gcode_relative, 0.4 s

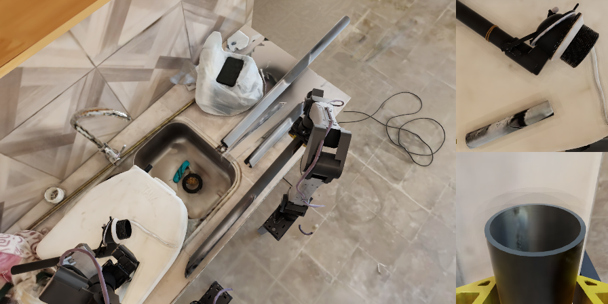R 144 -479 50, -3 7 -100, -100 -1 3, 40. L 270 267 323, 47 -1 -88, -3 -100 -1, 94. Camera 69 30 1071, 23 -25 -94, -74 -67 0

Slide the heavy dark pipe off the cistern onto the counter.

T1 G91 G1 X0.4 Y-41.1 Z-1.4 A0.0 B0.0 C0.2 S0.0
